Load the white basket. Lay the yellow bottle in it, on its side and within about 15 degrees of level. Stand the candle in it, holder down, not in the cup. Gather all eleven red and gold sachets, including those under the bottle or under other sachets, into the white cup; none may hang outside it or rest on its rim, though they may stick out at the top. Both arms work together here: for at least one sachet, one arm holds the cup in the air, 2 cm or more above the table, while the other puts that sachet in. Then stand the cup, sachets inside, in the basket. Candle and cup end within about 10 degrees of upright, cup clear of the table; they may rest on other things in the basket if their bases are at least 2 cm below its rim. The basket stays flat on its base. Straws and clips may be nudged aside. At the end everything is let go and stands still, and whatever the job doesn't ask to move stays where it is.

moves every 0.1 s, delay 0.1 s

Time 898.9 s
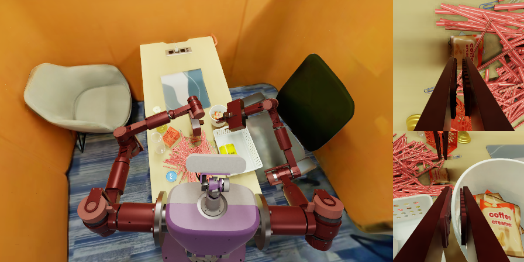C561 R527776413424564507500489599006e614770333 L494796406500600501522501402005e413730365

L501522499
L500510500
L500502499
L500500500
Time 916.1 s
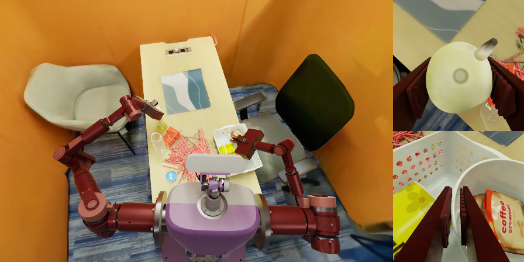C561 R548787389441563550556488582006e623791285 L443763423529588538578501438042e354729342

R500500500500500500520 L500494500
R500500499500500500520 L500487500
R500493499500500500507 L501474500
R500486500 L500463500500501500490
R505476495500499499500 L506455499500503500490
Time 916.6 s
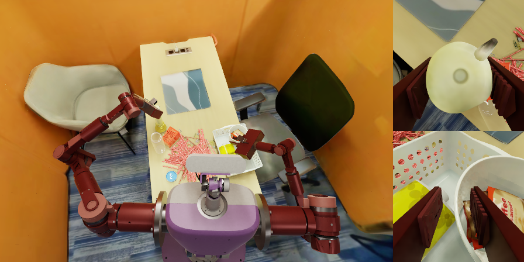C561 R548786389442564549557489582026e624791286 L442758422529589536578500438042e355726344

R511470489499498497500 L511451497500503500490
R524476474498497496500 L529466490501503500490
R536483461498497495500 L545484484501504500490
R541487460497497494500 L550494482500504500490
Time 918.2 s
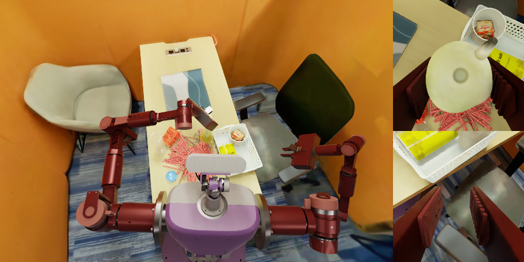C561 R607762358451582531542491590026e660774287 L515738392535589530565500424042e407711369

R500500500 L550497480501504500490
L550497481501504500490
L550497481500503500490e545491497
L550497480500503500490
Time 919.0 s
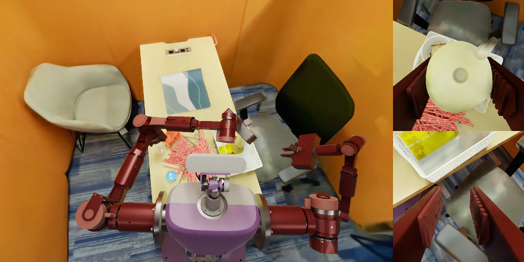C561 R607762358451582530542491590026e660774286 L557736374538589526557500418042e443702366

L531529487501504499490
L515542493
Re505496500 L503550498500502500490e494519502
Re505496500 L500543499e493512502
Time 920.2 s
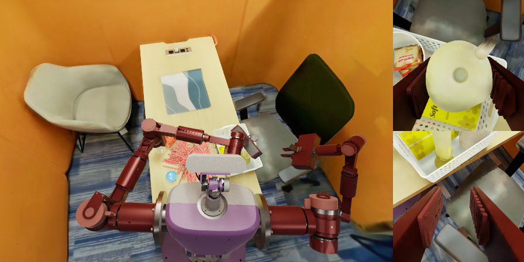C561 R607762358451582530541491591026e661773286 L568763369541588525552500415042e448708364

L500502499
hold
hold
hold
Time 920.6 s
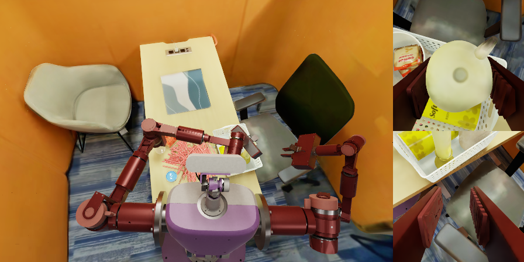C561 R607762358451582530541491591026e661773285 L568763369541588525552500415042e448708364

hold
L500499500
L499498500
hold
L500500500500500500526
L500500499500500500526
L500500499500500500517
hold
L497493498e497487502
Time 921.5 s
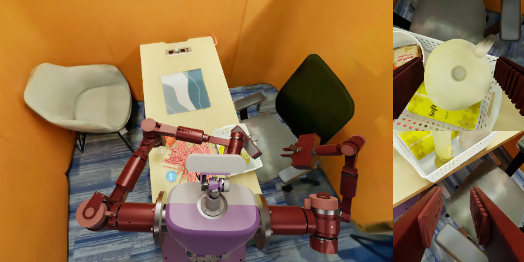C561 R607762358451582530541491591026e661773285 L568763369541588525552500415067e447707364

L494487497e494482503
L490479496
L488474492
L483463489499502501500
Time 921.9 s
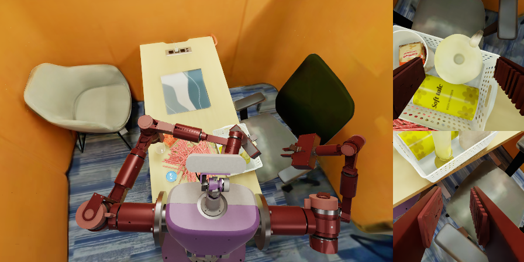C561 R607762358451582530541491591026e661773285 L564755366541588525552500415067e444700365

L478453486498505502500
L465466502497507503500
L453483518496508503500e457493508
L448494528495507503500e451502508
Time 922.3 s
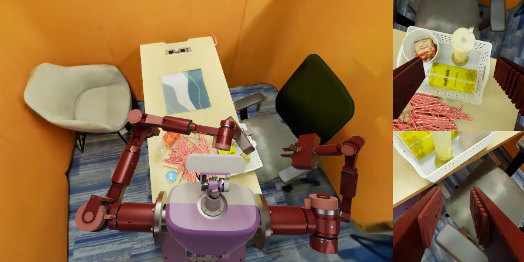C561 R607762358451582530541491591026e661773285 L550741367539590517543498410067e433695368

L448500531495507503500
L448502531496507502500
L448502531495508502500
L448502532495507502500
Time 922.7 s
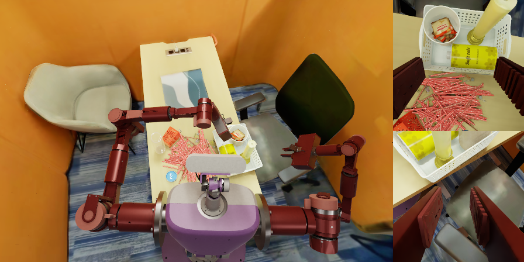C561 R607762358451582530541491591026e661773285 L527741382536593506531494405067e414698370

L448503531495507502500
L451503528495507501500
L454502527496506501500
L468501519497504501500
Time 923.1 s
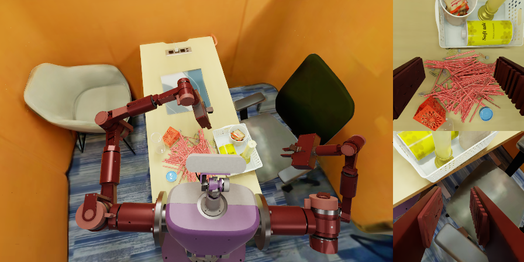C561 R607762358451582530541491591026e661773285 L509742394534594497521490403068e403702370

L481501511498502500500e494507499
L492501504e498507500
L498501501
hold
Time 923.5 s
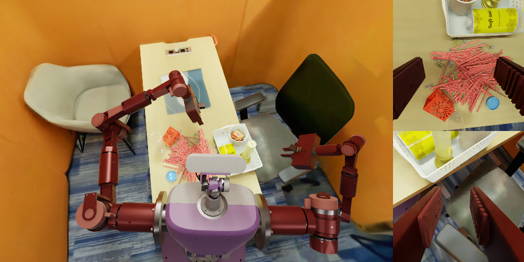C561 R607762358451582530541491591026e661773285 L501742398533594494518487402068e399704369

hold
hold
hold
hold
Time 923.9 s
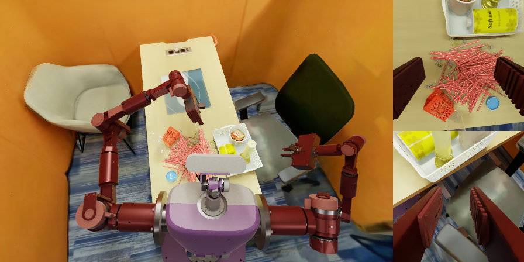C561 R607762358451582530541491591026e661773285 L501742398533594494518487402068e399704369

hold
hold
hold
hold
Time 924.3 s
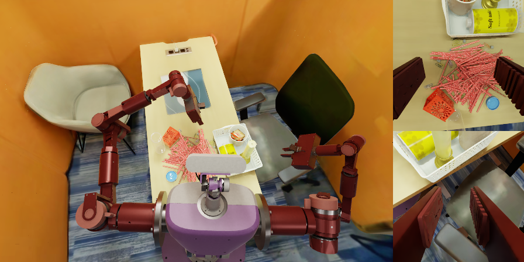C561 R607762358451582530541491591026e661773285 L501742398533594494518487402068e399704369

hold
hold
hold
hold
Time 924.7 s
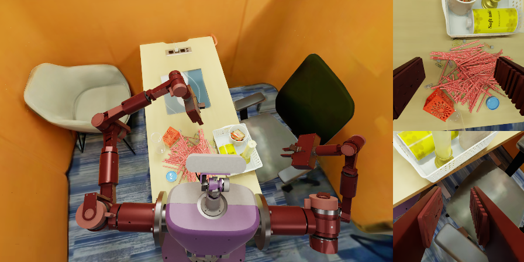C561 R607762358451582530541491591026e661773285 L501742398533594494518487402068e399704369

done
